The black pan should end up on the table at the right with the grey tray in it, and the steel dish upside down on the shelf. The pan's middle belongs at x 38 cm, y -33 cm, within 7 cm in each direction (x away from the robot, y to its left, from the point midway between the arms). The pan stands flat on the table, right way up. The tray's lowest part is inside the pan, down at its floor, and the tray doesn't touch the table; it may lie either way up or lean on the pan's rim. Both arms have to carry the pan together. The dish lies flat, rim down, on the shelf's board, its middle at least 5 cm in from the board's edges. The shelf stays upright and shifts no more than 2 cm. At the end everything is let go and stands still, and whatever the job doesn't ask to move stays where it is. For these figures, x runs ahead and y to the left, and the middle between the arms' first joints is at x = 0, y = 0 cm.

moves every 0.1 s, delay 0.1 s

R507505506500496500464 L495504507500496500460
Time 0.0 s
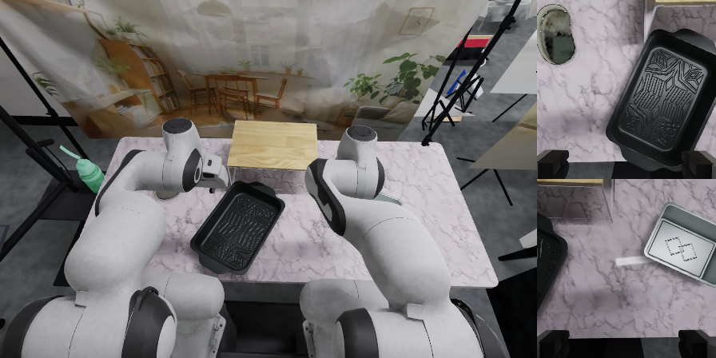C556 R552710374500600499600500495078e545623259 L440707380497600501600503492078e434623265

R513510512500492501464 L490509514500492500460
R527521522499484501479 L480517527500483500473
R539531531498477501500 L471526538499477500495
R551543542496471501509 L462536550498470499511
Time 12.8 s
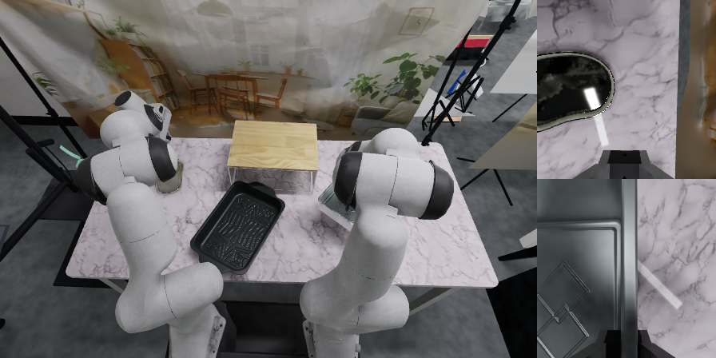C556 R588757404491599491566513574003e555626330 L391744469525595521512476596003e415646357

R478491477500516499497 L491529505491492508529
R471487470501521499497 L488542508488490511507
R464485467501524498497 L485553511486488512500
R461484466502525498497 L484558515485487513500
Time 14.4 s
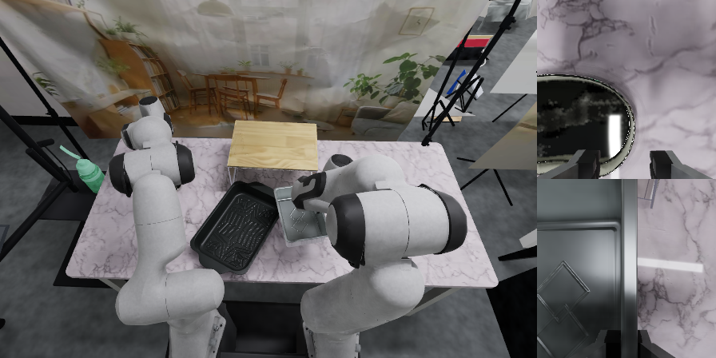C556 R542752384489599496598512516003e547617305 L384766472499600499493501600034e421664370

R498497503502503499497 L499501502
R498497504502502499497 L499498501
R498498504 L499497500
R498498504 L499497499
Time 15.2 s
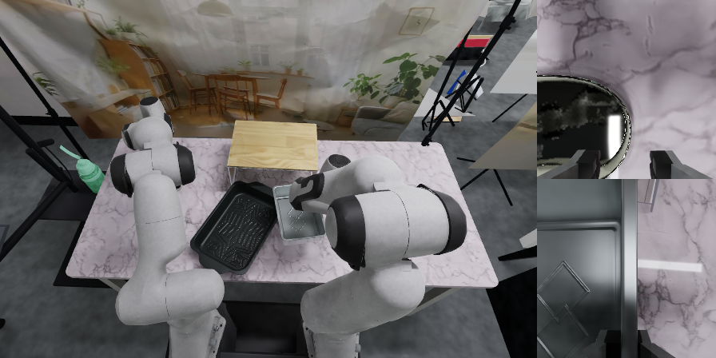C556 R541751384489599498599511513003e547617305 L384767473499600499493501600034e420666371

R503500500 L501499498
R504501500 L501499498
R503501500 L501499498
L501499498
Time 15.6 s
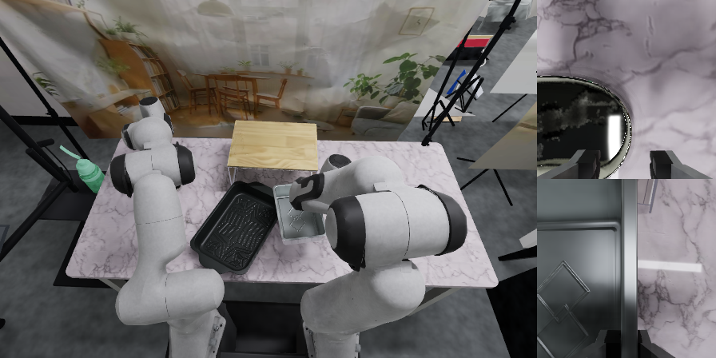C556 R541751385489599498599511512003e547617304 L384767473499600499493501600034e420666371

L502499498
L502499498
L502499498
L502499499
L501499499
hold
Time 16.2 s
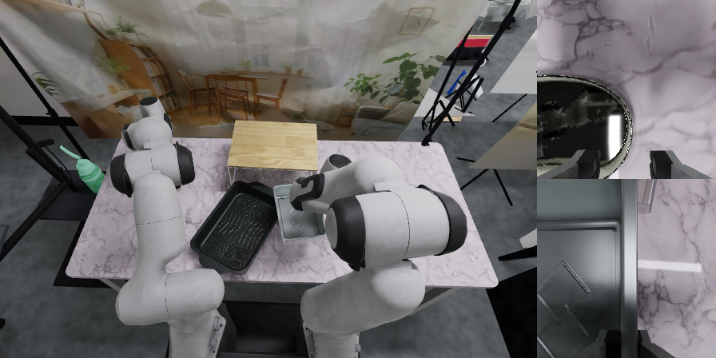C556 R541751384489599498599511513003e547617304 L384767472499600499493501600034e420665371

hold
hold
hold
hold
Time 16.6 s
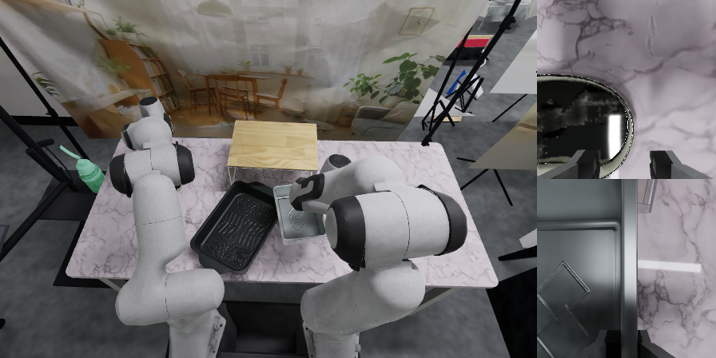C556 R541751384490599498599511513003e547617304 L384767472500600498493502600034e420665370

R488500498500503500497 L500508501
R476500495500507500497 L499516501
R462500492500511500497 L499522502
R451500490500514500497 L497528503502501500500
R449499489500514500497 L496529505
R447499488500515501497 L496531506
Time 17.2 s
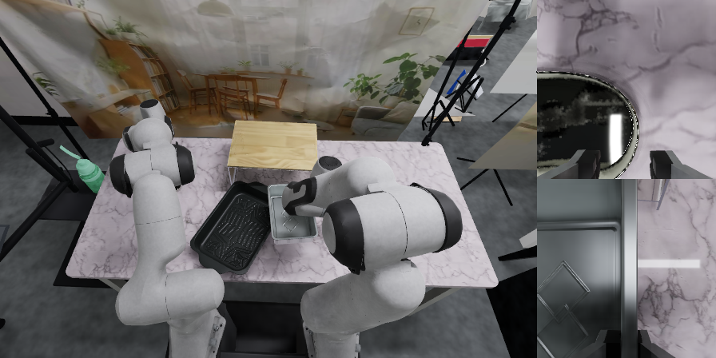C556 R533751383491600499599509505003e545617304 L384770471500600498492502600034e420666371

R448498488500515501497 L496531507
R451498489500515501497 L496529508
R450498489500516501497 L496526509
R449499489500516502497 L496523511502502500500
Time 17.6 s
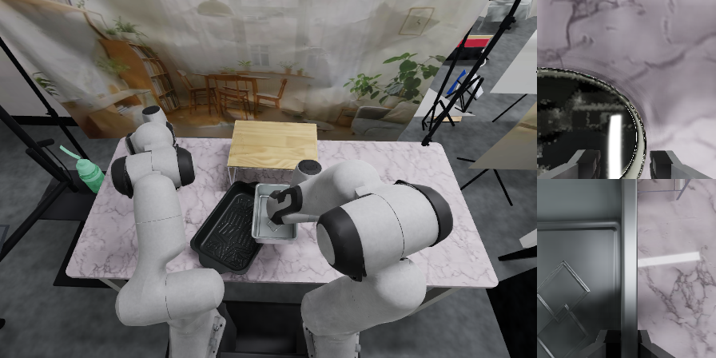C556 R519751381492600500599508492003e542617304 L384777470500600498492502600034e419669372

R451499489500515502497 L495520512503502500500
R449500490500515502497 L495516512503502500500
R447501490500516501497 L495516511503502500500
R448501492499515501497 L496516510
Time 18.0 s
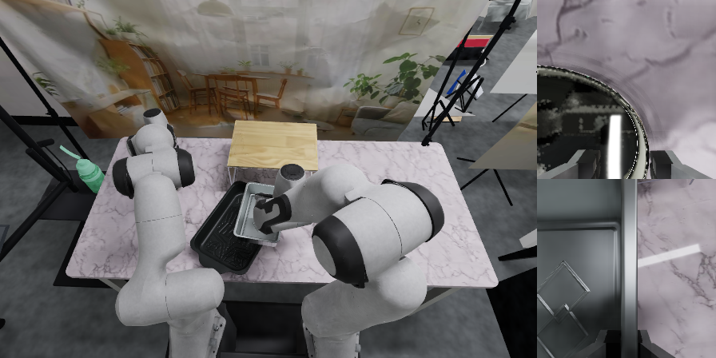C556 R506750378492600503597508478003e540617303 L384780470500600498492502600034e419672373

R446504493499515501497 L496513510502502500496
R445507495499515501497 L496511510
R451510498498513501497 L496509510
R460522500498510501497 L496508510502502500496
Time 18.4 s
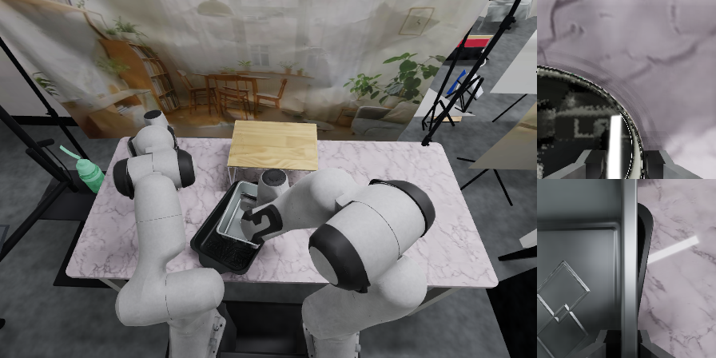C556 R493749375493600505593509465003e537617303 L384782470500600498492502600027e419673373

R468532502497507501497 L496508510502502500493
R478544504497505501497 L496508510502502500489
R483549504497504501497 L497508509
R486544504497503501497 L498507507502501500495
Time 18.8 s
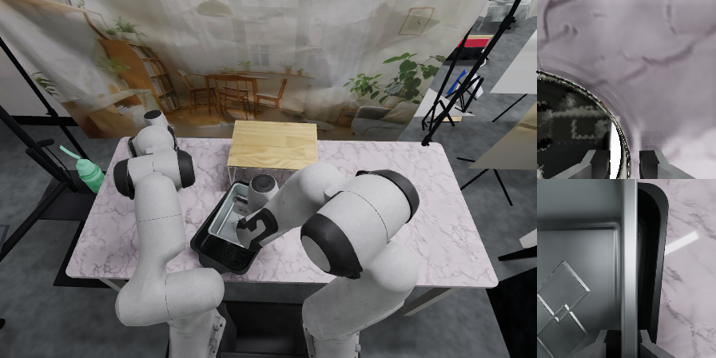C556 R487755374493600506591509460003e534619310 L383783471500600499493501600014e418674373

R488540506497503501497 L499504505501500500496
R488534507497502501497 L500502503501500500495
R488529507
R489525506 L500502499
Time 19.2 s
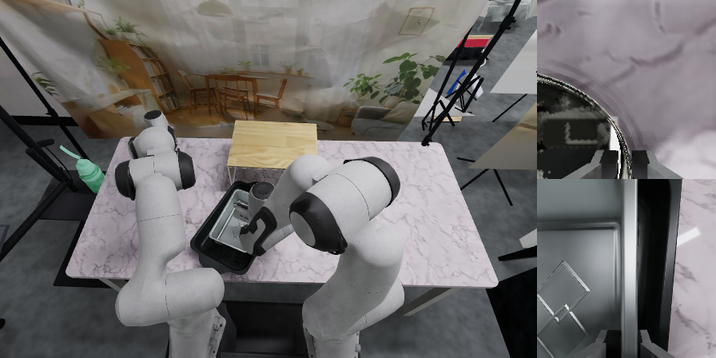C556 R487765374492600505591509459003e531623320 L383784473500600500494500600009e418676374

R489523505 L500501499500499500491
R490521505 L500501499500499500491
R490520505 L501501499500500500491
R491517505 L501501499
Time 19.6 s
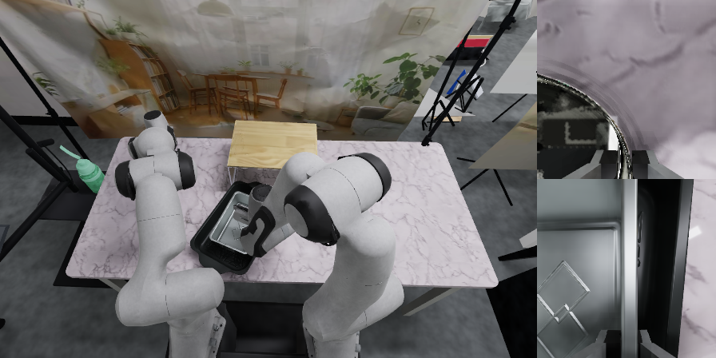C556 R486769374492600504591509459003e529626325 L383784473500600500494500600009e418676374

R491516505 L501502499
R491515505 L501501499
R491515505 L501501499
R491515505 L501501499
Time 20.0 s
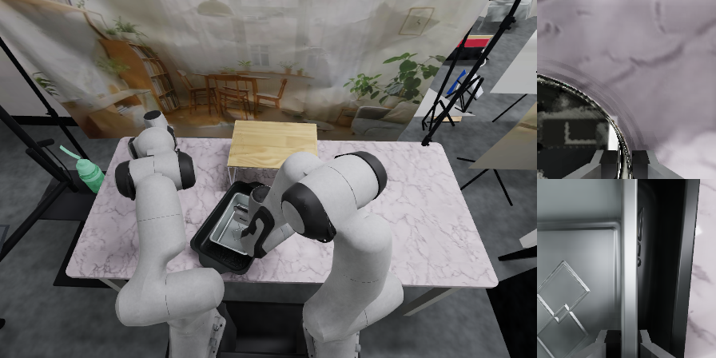C556 R486771374492600504591509459003e528627327 L383784473500600500494500600009e418676374

R492514505 L501501499
R492513505 L501501499
R492511505 L501501499
R492510505 L501501499
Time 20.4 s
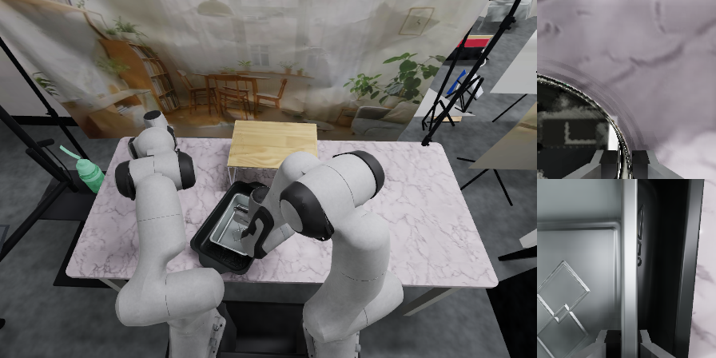C556 R486772374492600504591509459003e527627328 L383784473500600500494500600009e418676374

R492510505 L501501499
R492510505 L501501499
R492509504 L501501499
R494508503 L501501499
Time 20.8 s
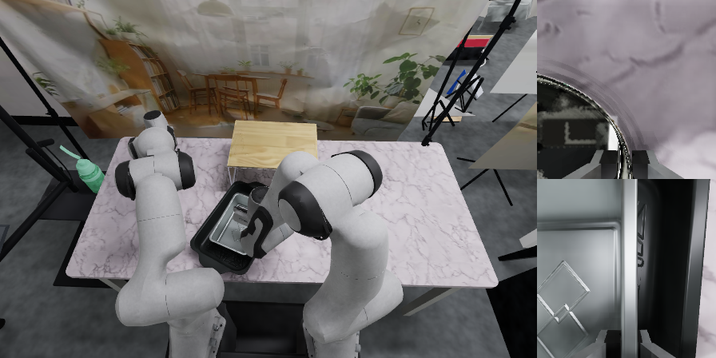C556 R485773374492600504590509458003e526628329 L383784473500600500494500600009e418676374

R497505502 L501501499
R500502501 L501501499
R502502499 L501501499
R503502498 L501501499
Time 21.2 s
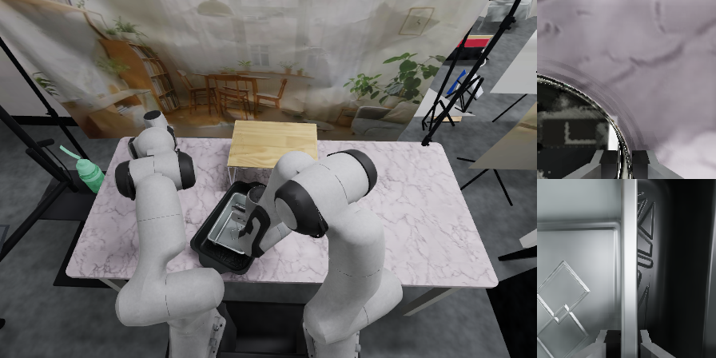C556 R483774376492600504590509458003e525629330 L383784473500600500494500600009e418676374

R503502498 L501501499
R503502498500500499514 L501493499
R503502498500500499512 L501484499
R503502498500500499523 L501470498
R501500498500500500509 L501455498
R499493499500500500507 L502442498
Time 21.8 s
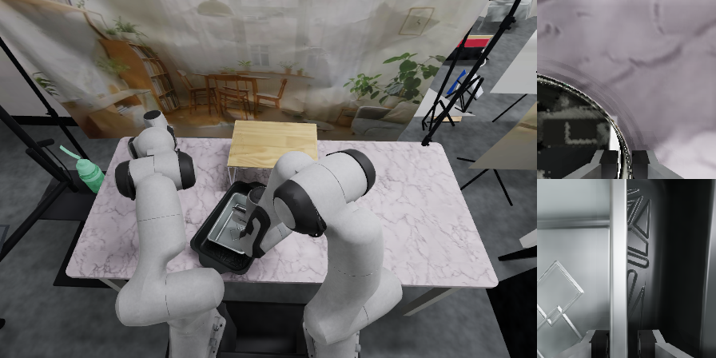C556 R485776375493600503590508457027e524630331 L383782474500600501494499600008e418675373

R499486500 L503434495
R500477500 L508432491501503497493
R501468499 L512433489503505495494
R503458498 L520436486506509491495
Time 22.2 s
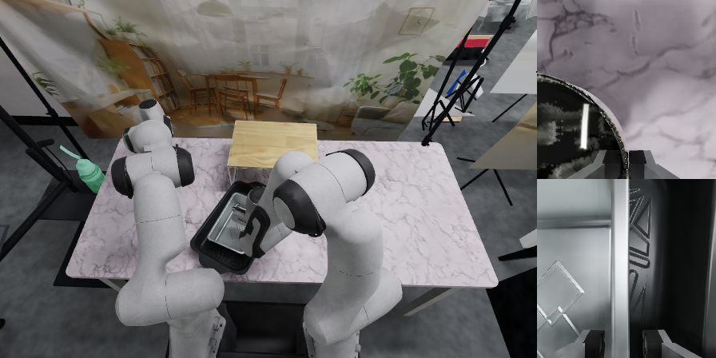C556 R484775375493600503590508458027e524629330 L383769476500600504495496600005e419668371

R505450497 L526436484509513488495
R508450496 L530437484511515485495
R510455494 L529438483512515485495
R512466492 L522450483509512489495
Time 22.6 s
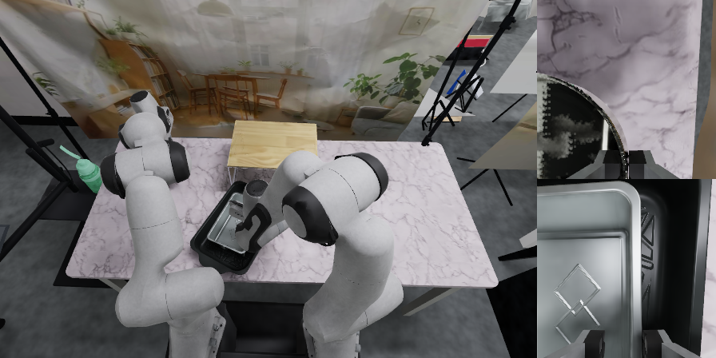C556 R482766377493600504590508457027e528625324 L389754476513598513506487599005e418658366

R513475490 L522451483510512489495
R513480490 L525450485511513489495
R512485490 L523457487509511491495
R511487491 L524453486510512490495
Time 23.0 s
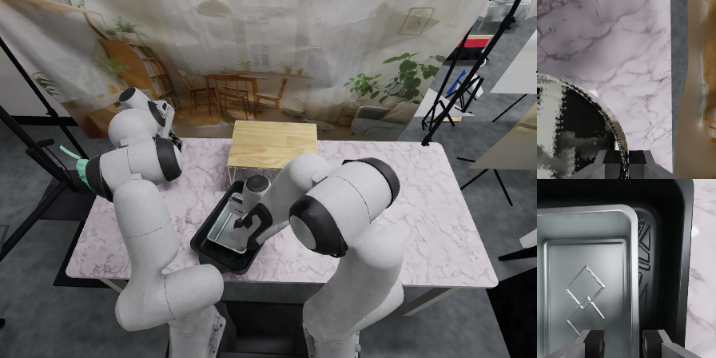C556 R483760377493600504590508457027e531622318 L394743475526594521515475596005e416650360

R510488491 L525449486511513489495
R510489491 L523455485509511491495
R510489491 L524452483509513490495
R509489493 L526448483509514489495
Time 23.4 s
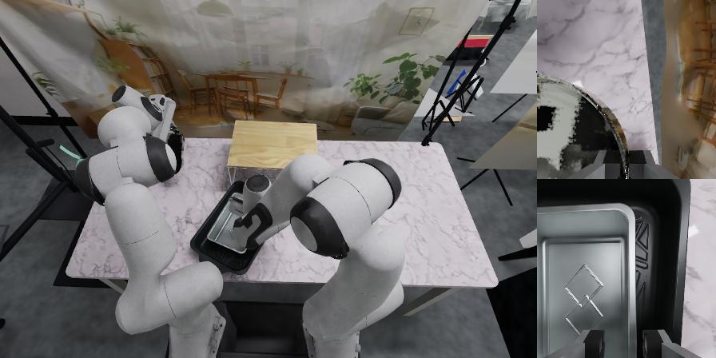C556 R483760376493600503590508457027e531622317 L399734475538588528522462590005e414645355

R507489497 L524455483507513491495
R503491500 L525451483508513490495
R500495501 L527449483510514489495
R498499501 L524456484508513491495
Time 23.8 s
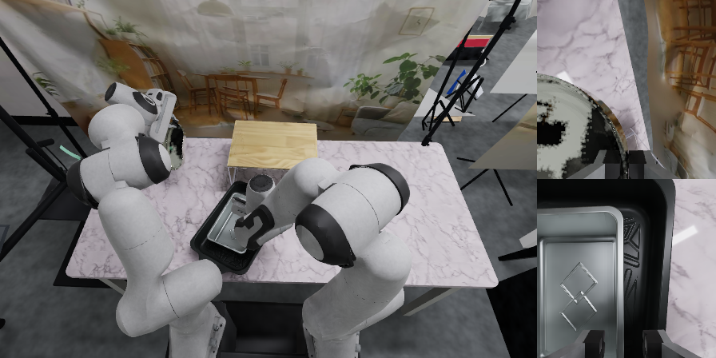C556 R486757374493600503590508458027e533620313 L404724474550581532526451583005e413641351

R498502501 L524456483508513492495
R498504501 L523458483508512492495
R498504501 L523459483508512492495
R498504501 L520465484506510494495
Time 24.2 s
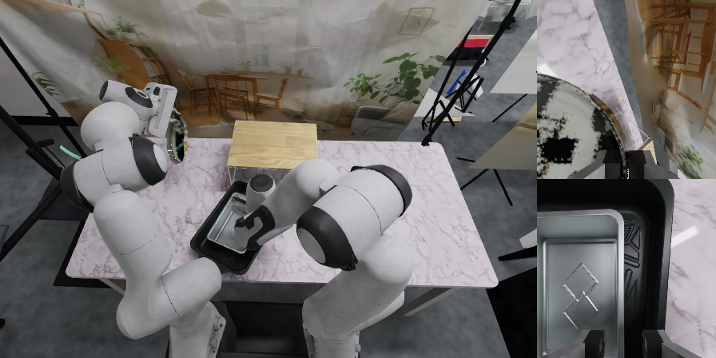C556 R486756374493600504590508458027e533620312 L408714474561572534529440575005e412639348

R498504501 L518468484504509495495
R498504501 L517471484503509496495
R498504501 L516473485503508496495
R498503501 L515474486503507496495
